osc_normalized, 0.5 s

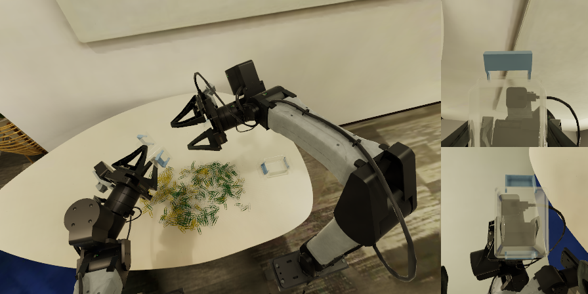R 329 26 278, -4 97 -23, -3 -23 -97, 98. L 314 124 245, 81 -58 5, 8 20 98, 52. Camera 12 27 701, 52 -14 -84, -27 -96 0

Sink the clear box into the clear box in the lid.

[-0.003, 0.000, 0.003, 0.000, 0.000, 0.000, -1.00, -0.004, -0.002, 0.005, -0.004, -0.008, 0.005, 0.07]
